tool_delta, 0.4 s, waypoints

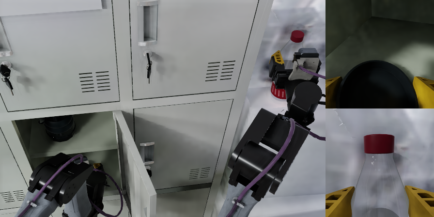R 357 602 739, 3 -28 96, 99 -9 -5, 61. L -242 1082 674, -38 31 87, 91 -4 41, 90. Camera 1112, 3 74 67, 100 -3 0

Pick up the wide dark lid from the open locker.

R500500500500499501532 L493497499501498502447
